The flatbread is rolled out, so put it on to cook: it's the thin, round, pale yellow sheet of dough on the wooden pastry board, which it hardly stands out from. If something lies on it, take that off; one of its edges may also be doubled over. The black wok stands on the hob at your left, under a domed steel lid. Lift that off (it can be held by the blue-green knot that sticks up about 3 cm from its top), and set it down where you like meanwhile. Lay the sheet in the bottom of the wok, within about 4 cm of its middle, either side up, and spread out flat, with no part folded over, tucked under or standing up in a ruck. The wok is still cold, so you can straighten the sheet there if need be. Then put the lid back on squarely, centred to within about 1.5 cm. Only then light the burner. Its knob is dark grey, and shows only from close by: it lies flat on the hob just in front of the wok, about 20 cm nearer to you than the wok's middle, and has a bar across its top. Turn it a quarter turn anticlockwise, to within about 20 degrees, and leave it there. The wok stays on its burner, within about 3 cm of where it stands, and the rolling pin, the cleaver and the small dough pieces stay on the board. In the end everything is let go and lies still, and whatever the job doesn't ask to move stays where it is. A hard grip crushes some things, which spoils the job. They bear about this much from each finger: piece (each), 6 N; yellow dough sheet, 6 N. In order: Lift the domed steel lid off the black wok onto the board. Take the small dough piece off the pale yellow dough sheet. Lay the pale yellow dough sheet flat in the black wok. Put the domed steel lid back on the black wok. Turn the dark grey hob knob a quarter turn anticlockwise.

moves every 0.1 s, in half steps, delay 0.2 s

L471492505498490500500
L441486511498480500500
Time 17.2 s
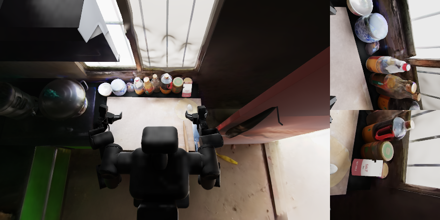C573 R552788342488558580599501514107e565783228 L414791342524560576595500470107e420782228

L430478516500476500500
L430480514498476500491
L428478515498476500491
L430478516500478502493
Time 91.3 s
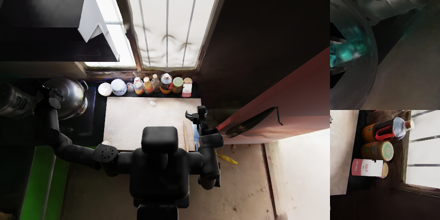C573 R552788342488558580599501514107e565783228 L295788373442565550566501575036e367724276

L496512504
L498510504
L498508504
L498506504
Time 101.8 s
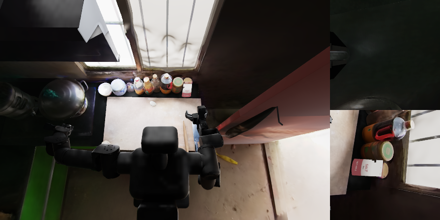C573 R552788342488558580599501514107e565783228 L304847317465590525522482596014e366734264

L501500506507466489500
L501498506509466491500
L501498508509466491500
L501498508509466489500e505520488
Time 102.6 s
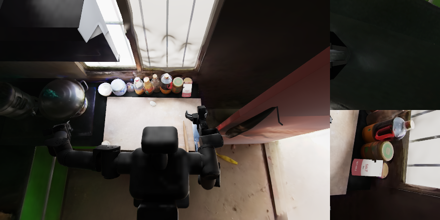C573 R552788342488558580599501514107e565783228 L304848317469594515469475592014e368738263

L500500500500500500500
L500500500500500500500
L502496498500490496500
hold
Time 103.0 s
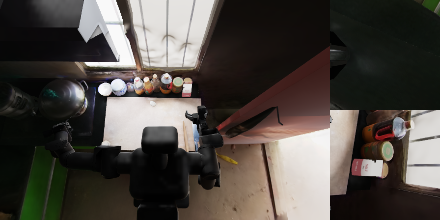C573 R552788342488558580599501514107e565783228 L304848317470594514460475588014e369741262

hold
hold
L500498500500498498500
L500498500502494498500
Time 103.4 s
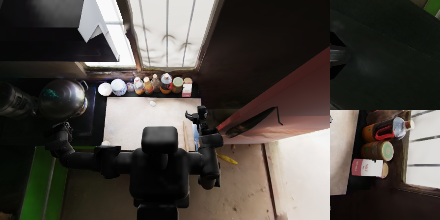C573 R552788342488558580599501514107e565783228 L304848317470595513457475586014e369741262

L500500500504488496500
L500500500505486494500
L500500502505484494500
L500500502507482495500
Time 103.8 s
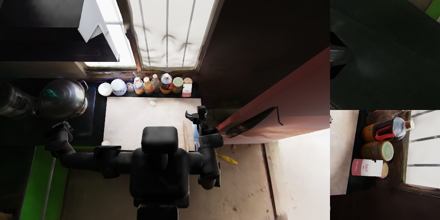C573 R552788342488558580599501514107e565783228 L304847317472595513451474583014e369742261

L500500502507482495500
L498500502507482495500
L498500502504488496516
L502496500504496500516
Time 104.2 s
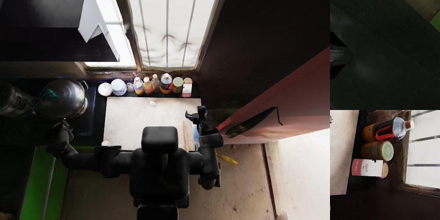C573 R552788342488558580599501514107e565783228 L304847316474596512440474576014e370744261

L504496500502500500512
hold
L498496500
L496496502
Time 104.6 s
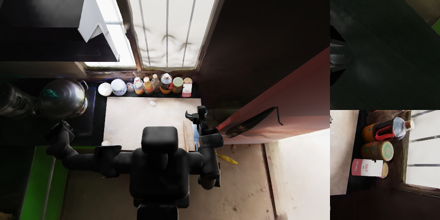C573 R552788342488558580599501514107e565783228 L305847316475596513437473573029e370745260

L498496504
L522452484
L532420477
L529404469e475436407
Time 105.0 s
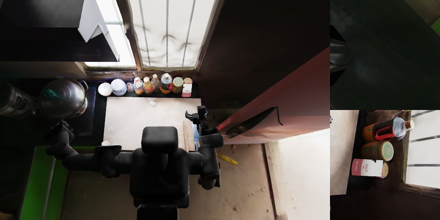C573 R552788342488558580599501514107e565783228 L305846316475596514437473573030e369744258

L525408464e488450415
L515446471
L504488480
L501506486
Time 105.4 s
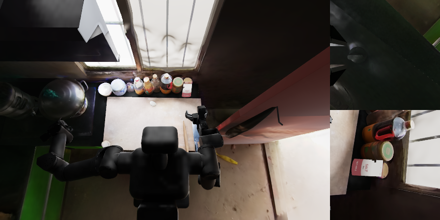C573 R552788342488558580599501514107e565783228 L311829314474596514437472573030e366735244

hold
hold
hold
hold
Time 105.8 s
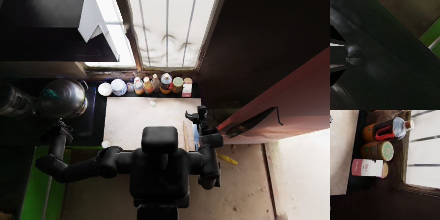C573 R552788342488558580599501514107e565783228 L311829312474596513437473573030e366734241

hold
hold
hold
hold
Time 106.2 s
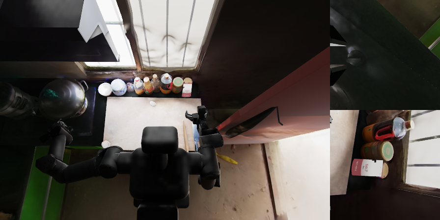C573 R552788342488558580599501514107e565783228 L311829311474596513437473573030e366734241

hold
hold
hold
hold
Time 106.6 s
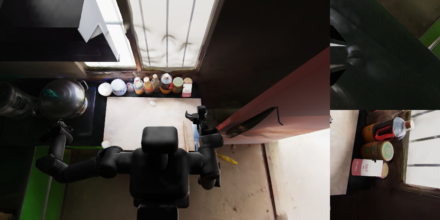C573 R552788342488558580599501514107e565783228 L311829311474596513437473573030e366734241

hold
hold
hold
hold
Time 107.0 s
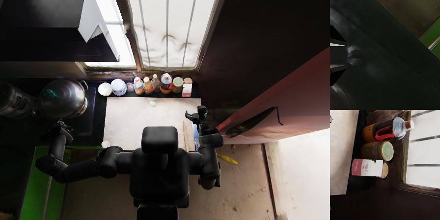C573 R552788342488558580599501514107e565783228 L311829311474596513437473573030e366734241

done
